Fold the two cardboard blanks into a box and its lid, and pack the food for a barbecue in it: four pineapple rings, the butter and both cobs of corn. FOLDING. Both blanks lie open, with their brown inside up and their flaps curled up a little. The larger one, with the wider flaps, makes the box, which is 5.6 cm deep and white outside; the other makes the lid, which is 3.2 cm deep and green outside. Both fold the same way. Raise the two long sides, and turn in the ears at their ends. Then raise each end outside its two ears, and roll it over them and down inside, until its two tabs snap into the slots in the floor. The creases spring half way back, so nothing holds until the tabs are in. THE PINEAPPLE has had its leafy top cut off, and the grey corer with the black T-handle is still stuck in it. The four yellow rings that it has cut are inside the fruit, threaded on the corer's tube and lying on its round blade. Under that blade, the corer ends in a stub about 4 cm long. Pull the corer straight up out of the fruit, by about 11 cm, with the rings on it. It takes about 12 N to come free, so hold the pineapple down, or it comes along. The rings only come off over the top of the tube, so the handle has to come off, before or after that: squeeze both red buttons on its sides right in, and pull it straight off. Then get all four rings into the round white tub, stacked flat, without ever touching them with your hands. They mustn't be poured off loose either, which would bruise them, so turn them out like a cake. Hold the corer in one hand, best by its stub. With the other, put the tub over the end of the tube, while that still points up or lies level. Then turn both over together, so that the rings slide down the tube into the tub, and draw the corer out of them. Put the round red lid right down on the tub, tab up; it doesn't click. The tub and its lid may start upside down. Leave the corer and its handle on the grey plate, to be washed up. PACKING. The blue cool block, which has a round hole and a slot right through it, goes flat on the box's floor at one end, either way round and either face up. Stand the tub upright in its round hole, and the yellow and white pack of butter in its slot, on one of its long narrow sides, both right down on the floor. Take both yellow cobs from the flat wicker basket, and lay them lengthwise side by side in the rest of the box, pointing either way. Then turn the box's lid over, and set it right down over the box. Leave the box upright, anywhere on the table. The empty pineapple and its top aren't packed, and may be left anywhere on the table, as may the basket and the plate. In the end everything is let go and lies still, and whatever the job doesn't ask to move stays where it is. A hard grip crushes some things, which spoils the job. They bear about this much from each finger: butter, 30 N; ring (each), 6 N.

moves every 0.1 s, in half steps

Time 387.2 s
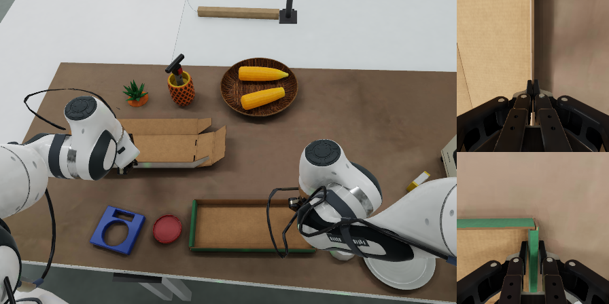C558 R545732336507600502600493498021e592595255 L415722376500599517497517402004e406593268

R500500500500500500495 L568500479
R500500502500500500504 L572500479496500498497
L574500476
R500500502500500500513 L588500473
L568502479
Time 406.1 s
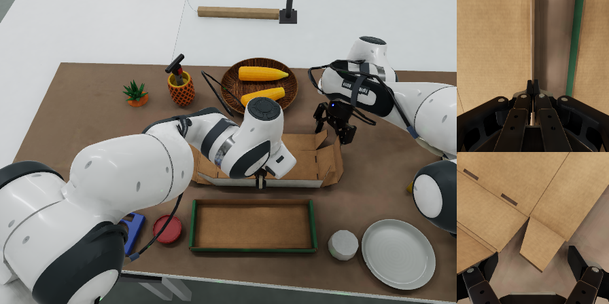C558 R565734398480594473450514586086e595627305 L510724360499600504495504400004e436602282

L515532505
L515532505
R500500502504492496500 L515532505
R501500506507486489500 L515532505
R497500508509480485500 L515532505
R495502511510476483500 L515532505
R491504509509472485500 L515532505
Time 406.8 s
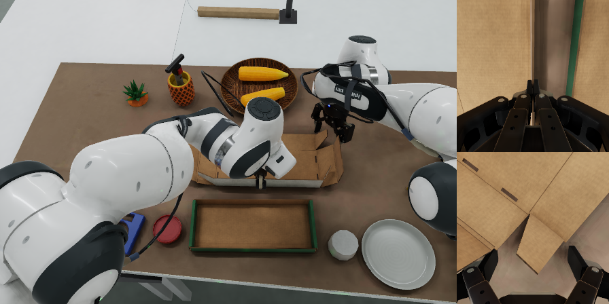C558 R565734399490596475444516582086e593627304 L510724360499600504495504400004e436602282

R491506509507470487500 L515532505
R495506507503476494500 L515532505
R501504506502484498500 L515532505
R502502498500490500500 L515532505
R501500490500492502500 L515532505
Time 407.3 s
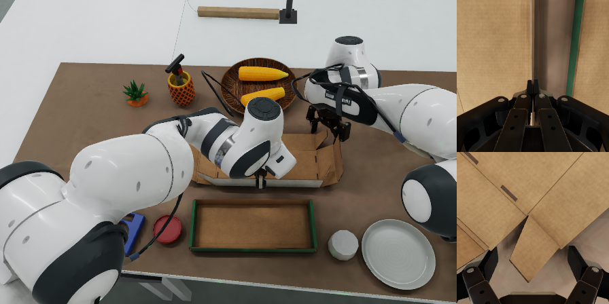C558 R564734399497597476437516576086e591628305 L510724360499600504495504400004e436602282

R498496482499494510500 L515532505
R497494474496496521500 L515532505
R494490464491498535500 L514532503
R492488459486502544500 L515532505
R494486460486502542500 L515532505
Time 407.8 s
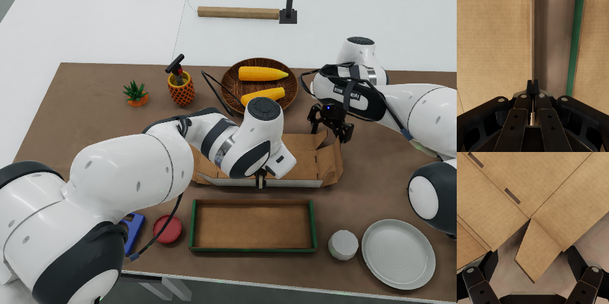C558 R563735398485595474435511575086e594628305 L510724360499600504495504400004e436602282

R494482458489502533500 L514532503
R488480457493500529500 L515532505
R481480452497500526500 L514532503
R479478448496500524500 L514532503
R481480448498500520500 L514532503
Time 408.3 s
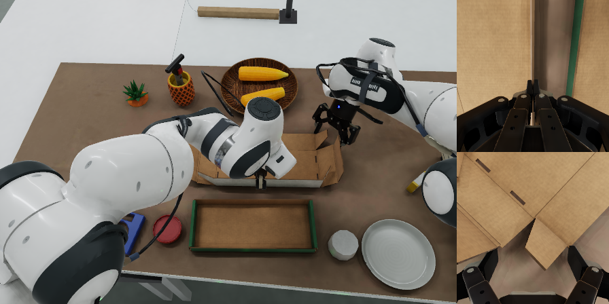C558 R564734397473592472436504576086e599627305 L510724360499600504495504400004e436602282

R481482450498498516500 L514532503
R481484450497496512500 L515532505
R483488451497496510500 L515532505
R483490453495496509500 L515532505
R483490453495496509500 L515532505
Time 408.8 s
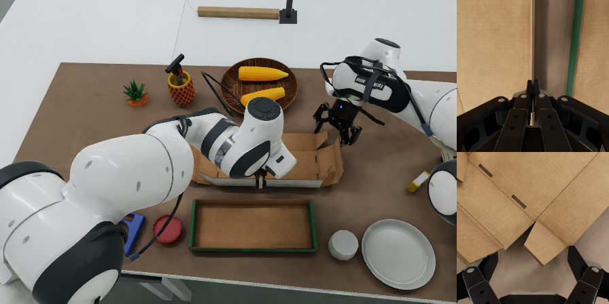C558 R563732396469591474436500577086e600625303 L510724360499600504495503400004e436602282

R483494455495496507500 L515532505
R490498461495498507500 L515532505
R497500470496500504500 L515532505
R504502481 L515532505
R505502493 L515532505
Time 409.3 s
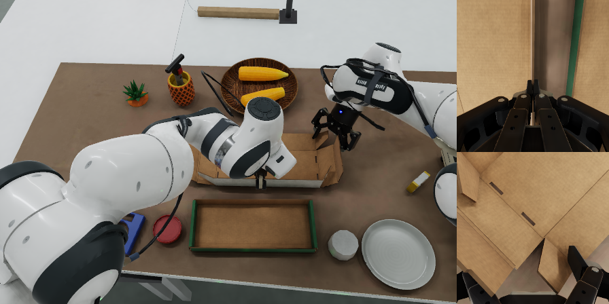C558 R561732391467590471435500576086e601622301 L510724360499600504495503400004e436602282

R502500504 L515532505
R501502508 L515532505
R499502510 L514532503
R497502508 L514532503
R499502508 L515532505
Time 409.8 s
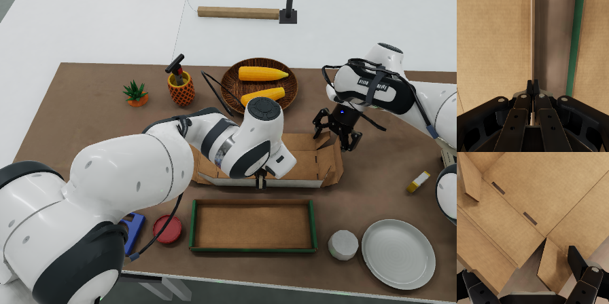C558 R562731390466590471435500576086e601622301 L510724360499600504495503400004e436602282

R499502506 L514532503
R498502504 L514532503
R498502504 L515532505
R498502502 L515532505
R498502502 L515532505
R498502502 L514532503
R500502502 L514532503
R500502502 L515532505
R500502502 L515532505
R500502502 L514532503
R509478511 L515532505
R518452518 L515532505
R527430525498502496500 L515532505
R537414524493504495500 L515532505
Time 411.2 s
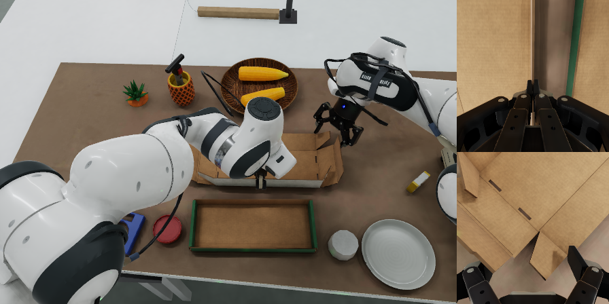C558 R563726394466590473435498576086e601622301 L510724360499600504495503400003e436602282

R538428518486514483483 L515532505
R537450512479524472483 L515532505
R533472509476530464471 L515532505
R525488510474532460486 L514532503
R521496512474534458476 L515532505
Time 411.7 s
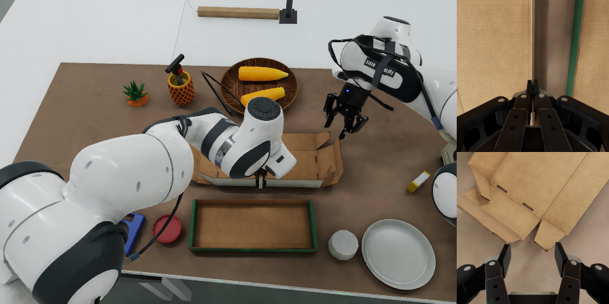C558 R567718396473591468449514585057e600624302 L510724360499600504495503400003e436602282

R524500516474534458486 L514532503
R526500517474534458475 L514532503
R528498519473536456486 L514532503
R530496521473536456475 L514532503
R528496523475536456486 L514532503
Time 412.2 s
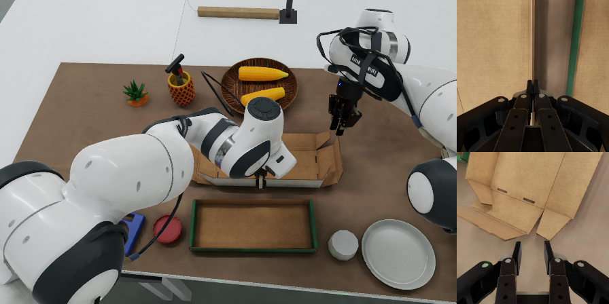C558 R570717397484589458473537589026e596634309 L510724360499600504495503400003e437602282

R528498523475536456475 L515532505
R526500523482534458487 L515532505
R525502524484526465488 L514532503
R518516518491522469493e482644538 L514532503
R515520511493520471493 L515532505
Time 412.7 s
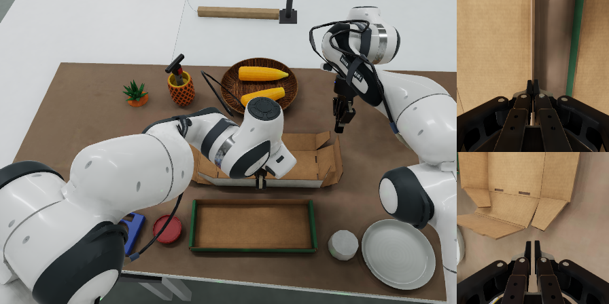C558 R572719398491586449495551586007e593653316 L510724360499600504495503400003e437602282

R507534493494514477493 L514532503
R499540486494508482500 L514532503
R500536480497506486500 L515532505
R492520485499504490500e493444487 L515532505
R483506488501504490500e491448487 L514532503
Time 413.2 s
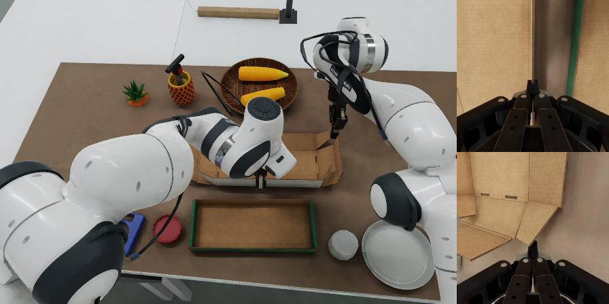C558 R570727397495585448502553585000e590660318 L510724360499600504495503400003e437602282

R476490484499504490500 L514532503
R473484487499504490500 L515532505
R471484491499502490500 L514532503
R469488493499502490500 L514532503
R469490495499502490500 L514532503
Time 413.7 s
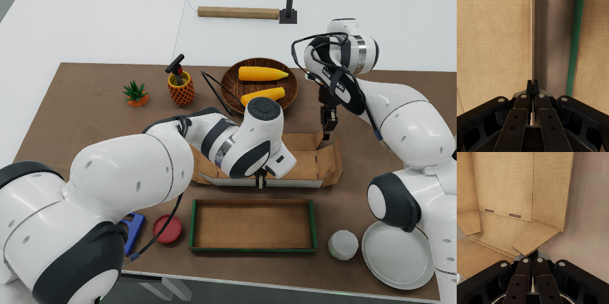C558 R562726396494585448502552585000e588658317 L510724360499600504495503400003e437602282

R470494497499504490500 L514532503
R484498498499504492500 L514532503
R496500498497504492500 L514532503
R513498511503504494500 L515532505
R515496511503504494500 L514532503
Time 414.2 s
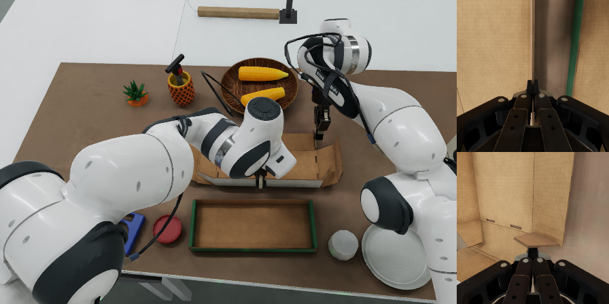C558 R558726396495586449502552586000e586662317 L510724360499600504495503400003e437602282

R517494508503504494500 L514532503
R515496507501504494500 L514532503
R514498503501504494500 L514532503
R514498501499504492500 L514532503
R514498501499504492500 L514532503
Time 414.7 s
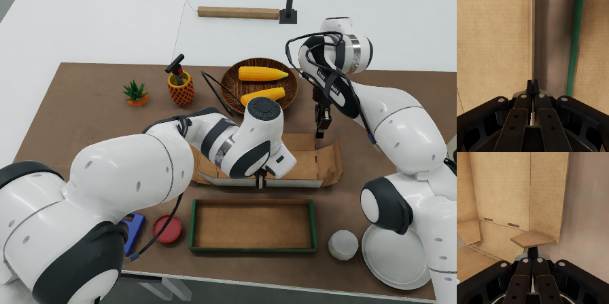C558 R559726397494586450503551586000e586663317 L510724360499600504495503400003e437602282

R512498499499502494500 L514532503
R508498499 L514532503
R504498498 L514532503
L514532503
L514532503
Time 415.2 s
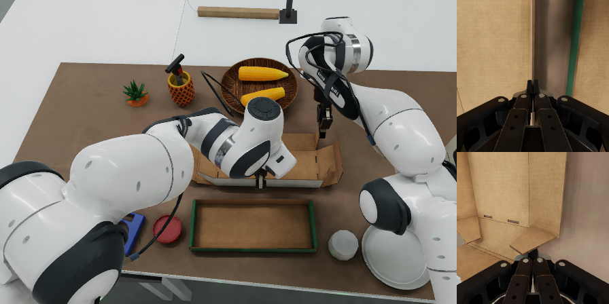C558 R560725397496586450505551586000e586665318 L510724360499600504495503400003e437602282

L514532503
L514532503
L514532503
R504498504502502502500 L514532503
R512498501506502503500 L514532503
R516498494507504505500e521356470 L514532503
R529496489515506511500e535300448 L514532503
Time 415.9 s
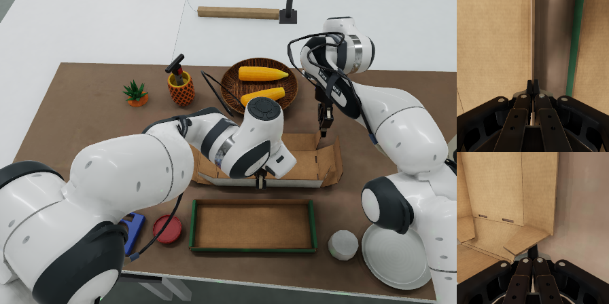C558 R561726399495587451506549587000e587663318 L510724360499600504495503400003e437602282

R540488482520496516500e542278435 L514532503
R553482468522484520500e546280423 L514532503
R561498444518472520500 L514532503
R563526431516464520500 L514532503
R552550422512458519514 L514532503
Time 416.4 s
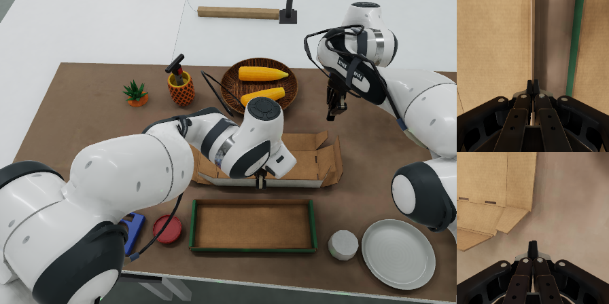C558 R567718409490595471495529596000e592639311 L510724360499600504495503400003e437602282

R541556424510454517510 L514532503
R516542444509452513530 L514532503
R500522460509450511518 L514532503
R491512473509450509538 L514532503
R488510483509448507526 L514532503
